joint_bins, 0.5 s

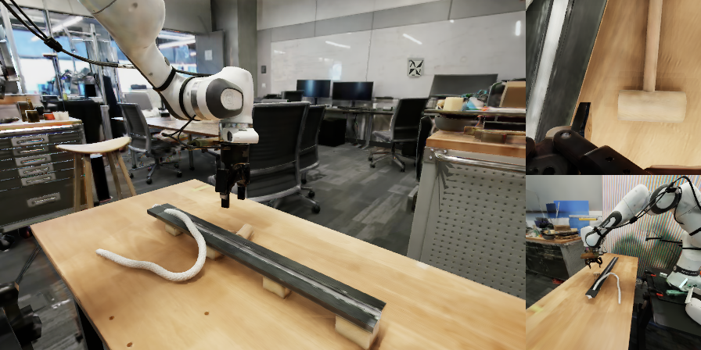R joints 10 47 -4 -85 1 125 78, 677 70 102, -13 -5 -99, 94 32 -13, 83. Camera 200 -453 410, 72 63 -31, 66 -75 0

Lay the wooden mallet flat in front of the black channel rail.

128 128 128 127 128 130 129 255
